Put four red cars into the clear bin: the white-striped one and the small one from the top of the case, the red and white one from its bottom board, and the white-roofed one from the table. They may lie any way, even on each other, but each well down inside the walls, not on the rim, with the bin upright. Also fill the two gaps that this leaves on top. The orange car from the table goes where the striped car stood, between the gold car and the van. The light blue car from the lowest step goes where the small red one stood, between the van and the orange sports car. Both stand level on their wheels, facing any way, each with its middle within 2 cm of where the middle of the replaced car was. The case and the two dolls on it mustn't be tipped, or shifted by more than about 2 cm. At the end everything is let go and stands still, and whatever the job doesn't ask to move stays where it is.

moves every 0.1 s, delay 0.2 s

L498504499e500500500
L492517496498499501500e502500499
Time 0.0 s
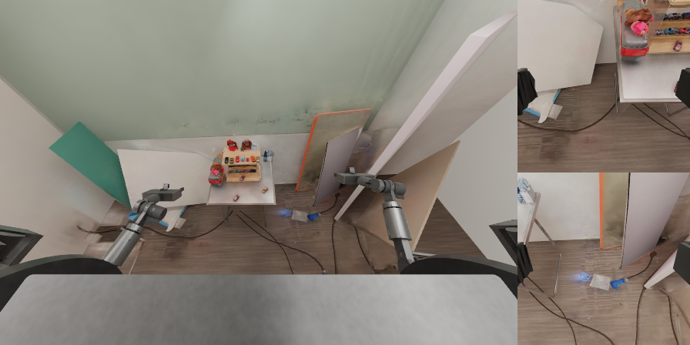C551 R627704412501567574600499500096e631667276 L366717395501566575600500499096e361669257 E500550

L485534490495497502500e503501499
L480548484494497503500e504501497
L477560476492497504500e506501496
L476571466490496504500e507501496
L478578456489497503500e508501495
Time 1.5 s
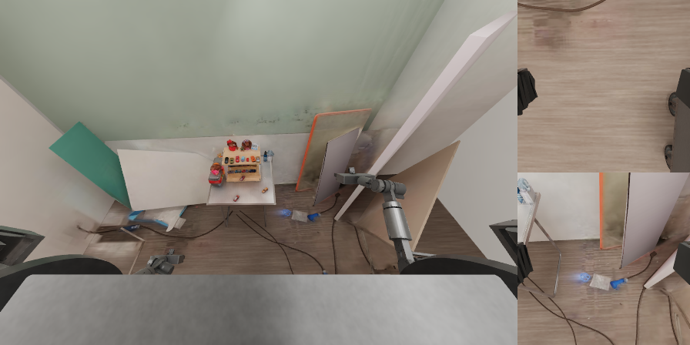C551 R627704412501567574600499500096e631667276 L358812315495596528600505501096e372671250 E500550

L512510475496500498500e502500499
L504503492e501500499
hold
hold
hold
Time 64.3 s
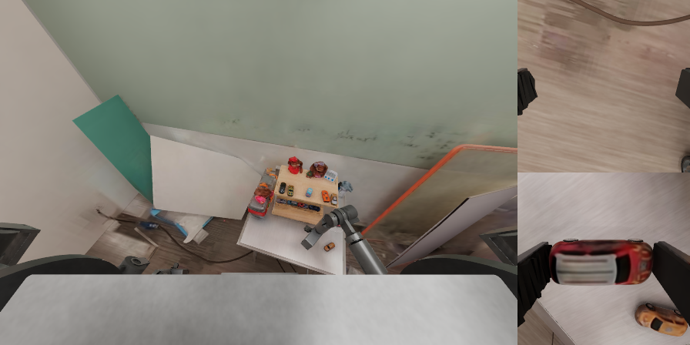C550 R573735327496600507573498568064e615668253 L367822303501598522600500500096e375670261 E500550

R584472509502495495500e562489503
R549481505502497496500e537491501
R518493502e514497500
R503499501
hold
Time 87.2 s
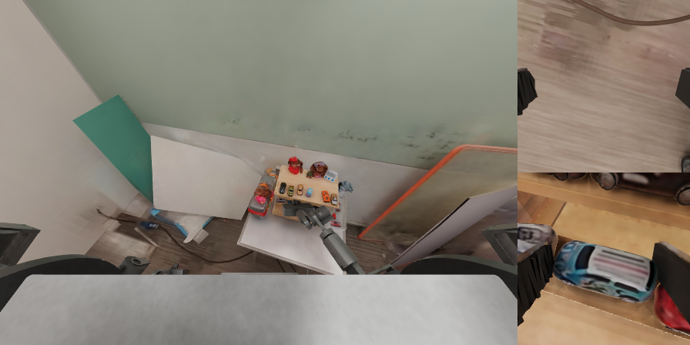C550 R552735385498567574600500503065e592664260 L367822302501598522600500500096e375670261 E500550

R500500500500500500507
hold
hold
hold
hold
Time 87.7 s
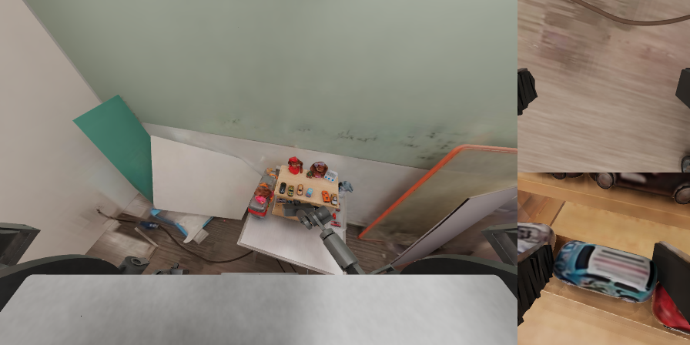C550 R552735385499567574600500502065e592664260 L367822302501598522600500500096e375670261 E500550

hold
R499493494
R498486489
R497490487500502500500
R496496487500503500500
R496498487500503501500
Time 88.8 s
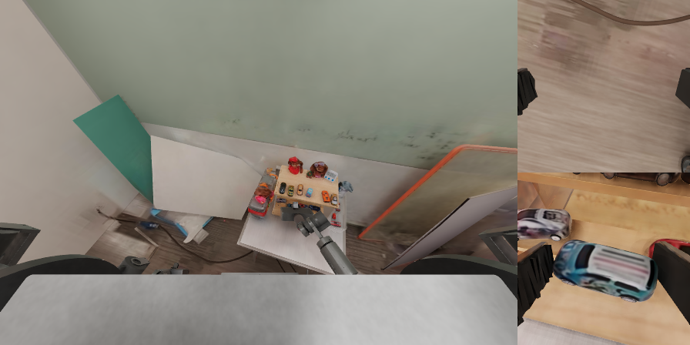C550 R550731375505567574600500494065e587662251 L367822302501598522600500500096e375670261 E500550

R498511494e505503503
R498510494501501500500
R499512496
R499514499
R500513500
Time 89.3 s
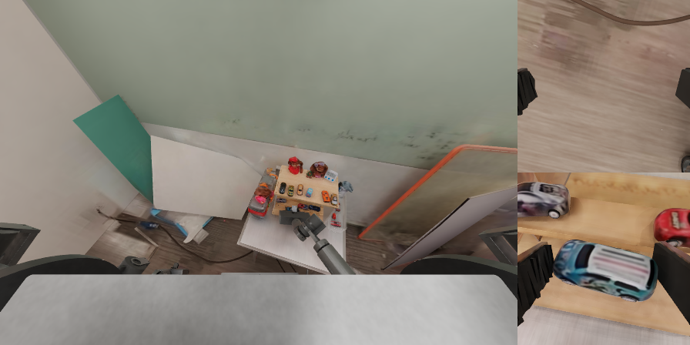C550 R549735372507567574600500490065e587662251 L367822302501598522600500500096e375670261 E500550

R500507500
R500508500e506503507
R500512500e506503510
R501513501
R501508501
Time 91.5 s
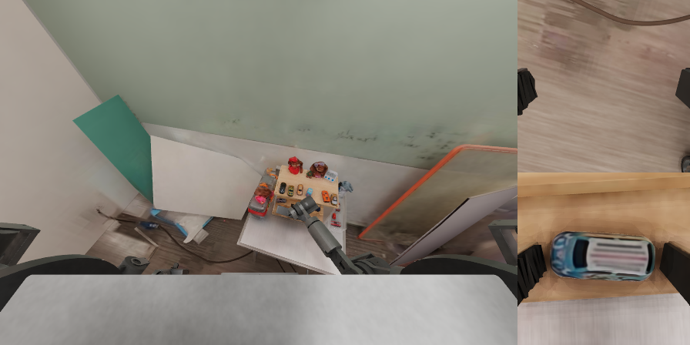C550 R549746370515590542594500467076e578658271 L367822302501598522600500500096e375670261 E500550

R500500500500500500493
R500500500500500500493
R500500500500500500493
R500500500500500500493
R500500500500500500495
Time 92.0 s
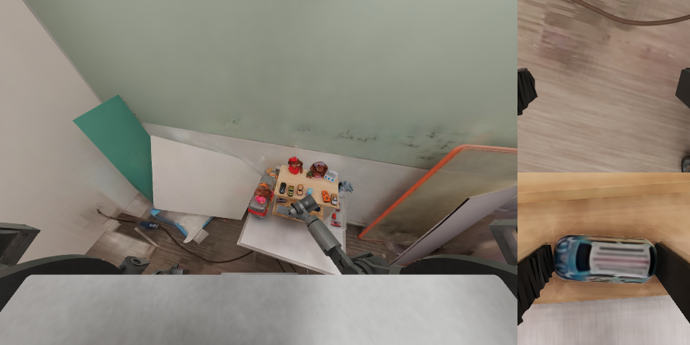C550 R548746370515590541594500466066e578657272 L367822302501598522600500500096e375670261 E500550

R500500500500500500495
R500499500500500500506
R500497500
R497480485
R494464471e501505468
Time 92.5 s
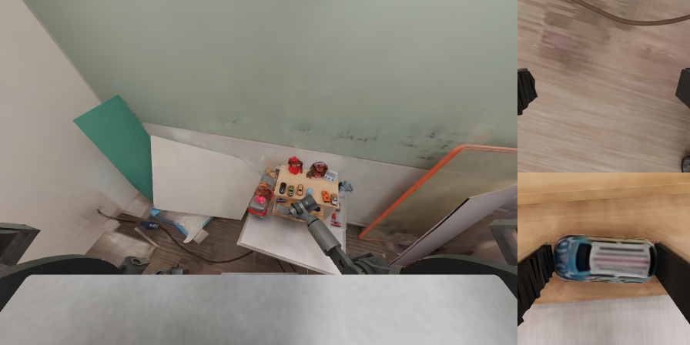C550 R549745370515590541594500466066e578657270 L367822302501598522600500500096e375670261 E500550

R493465463e504506465
R495467461
R497469467500496500500
R499471475500492500500
R503474485500487500500e523510489
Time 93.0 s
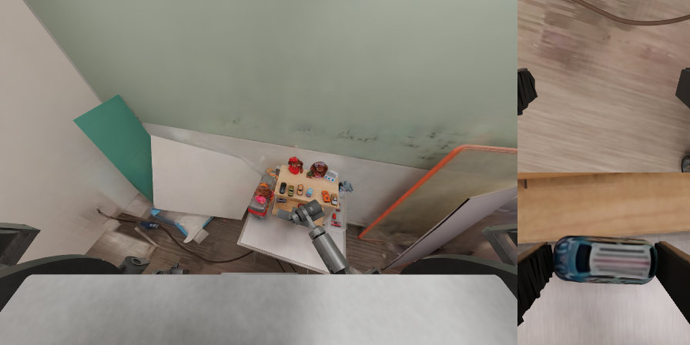C550 R546727354514590541595500467066e579659255 L367822302501598522600500500096e375670261 E500550

R505477493500483500500e531514500
R509478498501483499500
R509477498500483500500
R508477498500482500500
R508477498501483500500
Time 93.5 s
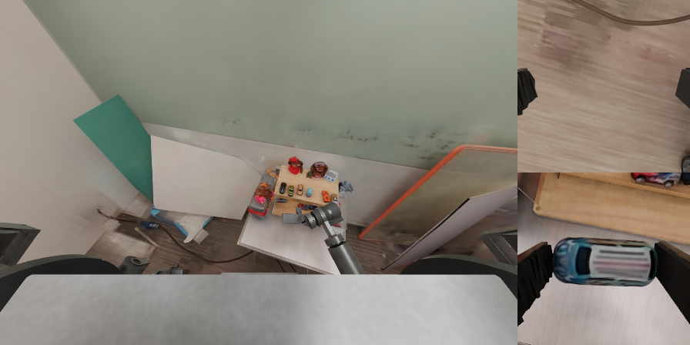C550 R548713348502590543600500496066e589663249 L367822302501598522600500500096e375670261 E500550

R508477498501483500500
R509477499500482500500
R509477500500483500500
R509477500501483500500
R508476500501483500500
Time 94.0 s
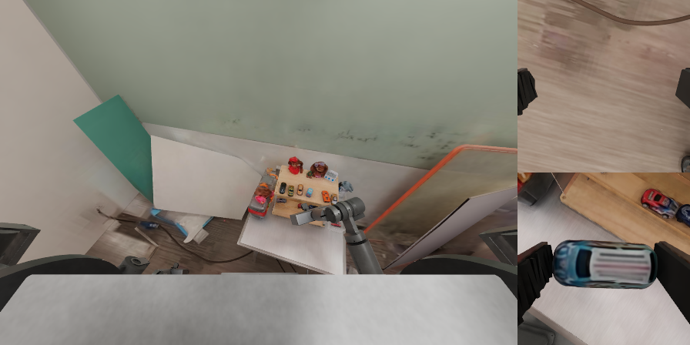C550 R552700346486590541595500531066e601667253 L367822302501598522600500500096e375670261 E500550

R509476501500483500500
R509476501500482500500
R509476502501483500500
R508476502501483500500
R508476501501483500500
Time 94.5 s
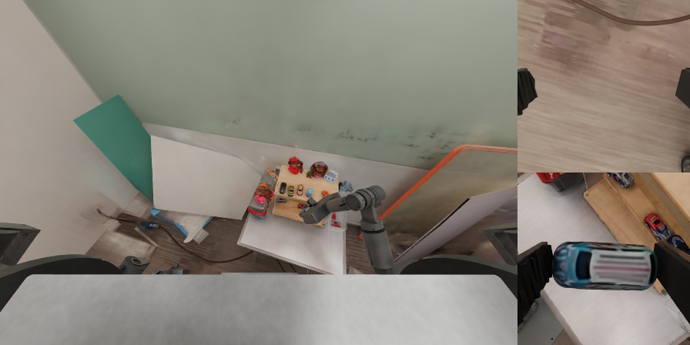C550 R556687345473590534579501562066e610668265 L367822302501598522600500499096e375670261 E500550

R509476502501483500500e516495534
R509476502501482500500e516493536
R509476502501483499500
R508476501500483500500
R505486502500491500500
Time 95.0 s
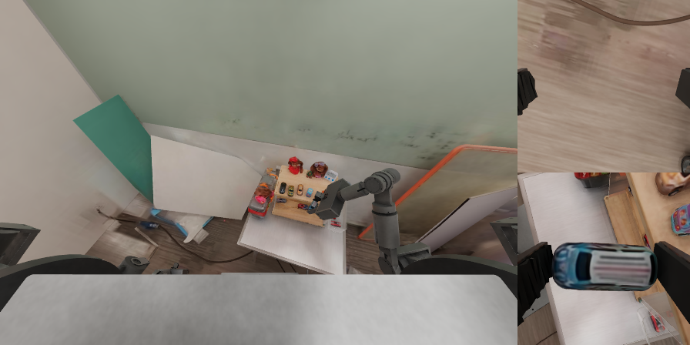C550 R560674345463590523552500585065e617665281 L367822302501598522600500499096e375670261 E500550

R502497503
hold
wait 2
R501502506501497500500e508499505
R505506521502492499500e525493519
R513511537501489499500e541486533
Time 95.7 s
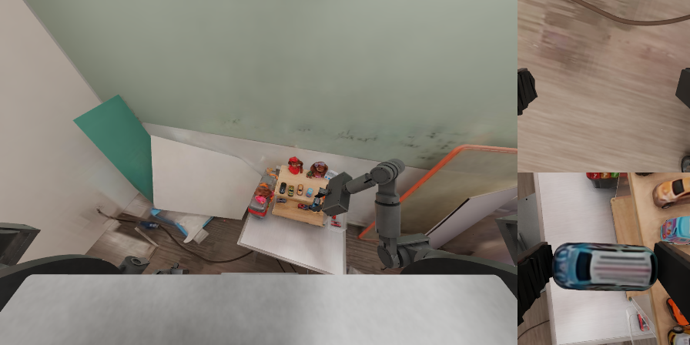C550 R562670346460590518542500591065e620662290 L367822302501598522600500499096e375670261 E500550

R522513545500490499500e550480536
R527511542499494500500e547479531
R522506528e531485518
R510502511e511494507
R502500502
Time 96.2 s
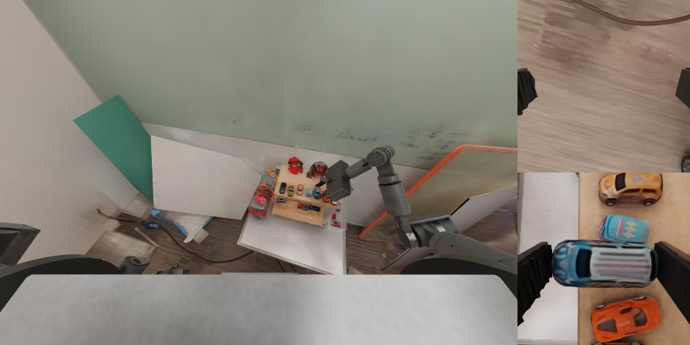C550 R570675364458590512527500596065e639655304 L367822302501598522600500499096e375670261 E500550

hold
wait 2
R500506500
R500512500
R501514499
R501514499
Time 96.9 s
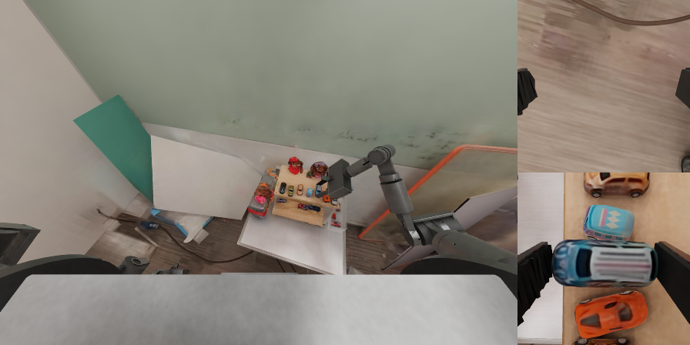C550 R572677366458590512527499596065e642654304 L367822302501598522600500499096e375670261 E500550

R500515500
R500515500
R501512499
R501506499499500500514
R500501499499500500507
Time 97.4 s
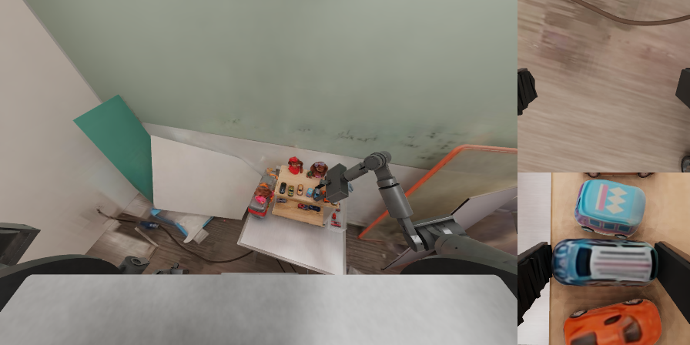C550 R572684366458590512527499596065e644656301 L367822302501598522600500499096e375670261 E500550

hold
hold
hold
hold
hold
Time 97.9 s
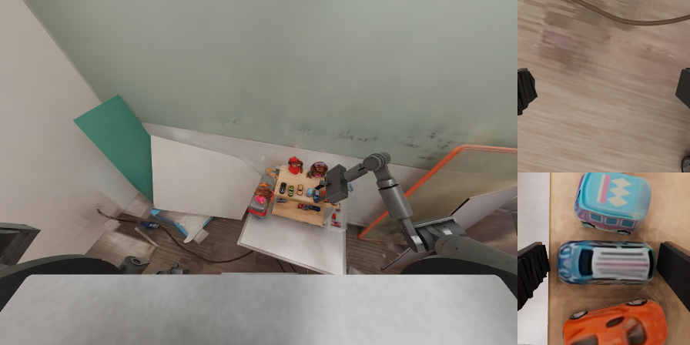C550 R572685366458590512527500596073e644656301 L367822302501598522600500499096e375670261 E500550

R501481499
R502462498
R508460492
R514463485
R516466482
R517467480
R510482489
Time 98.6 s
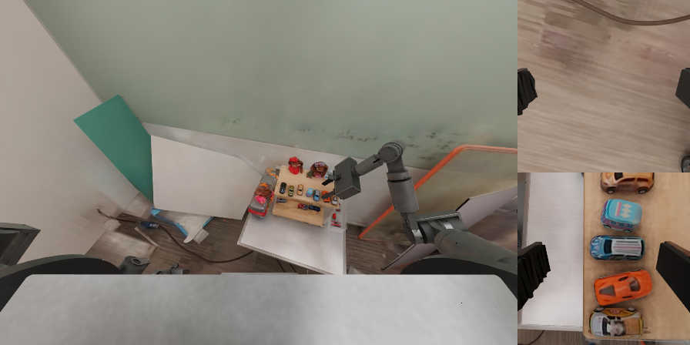C550 R575668361458590511527501596073e644653306 L367822302501598522600500499096e375670261 E500550

R502497500
hold
hold
hold
hold
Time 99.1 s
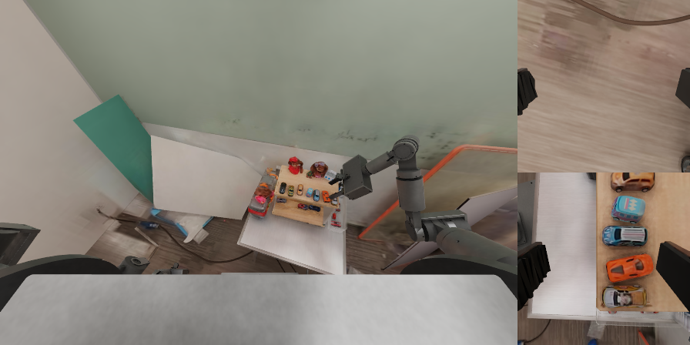C550 R580660356458590512527500596073e646651307 L367822302501598522600500499096e375670261 E500550

hold
hold
hold
hold
hold
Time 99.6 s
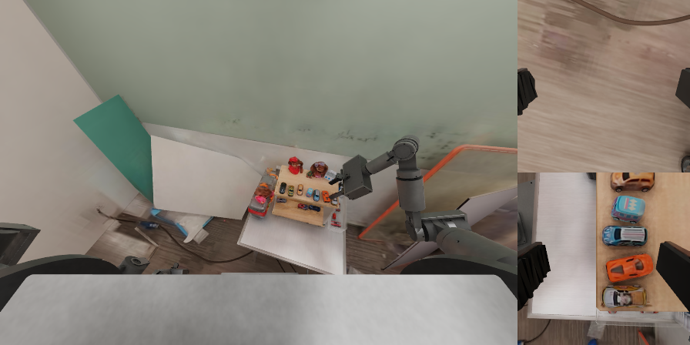C550 R580660356458590512527500596072e646651307 L367822302501598522600500499096e375670261 E500550

hold
hold
hold
hold
hold
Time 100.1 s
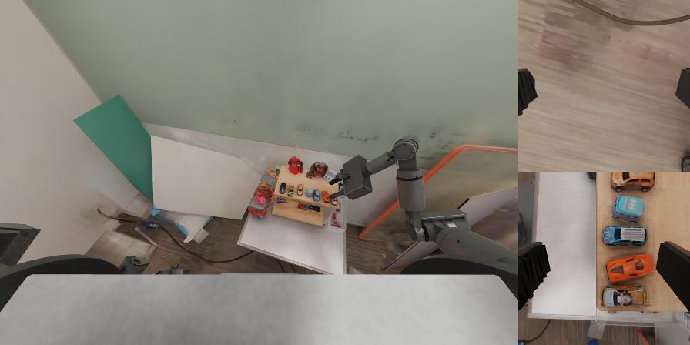C550 R580660356458590512527500596072e646651307 L367822302501598522600500499096e375670261 E500550

done
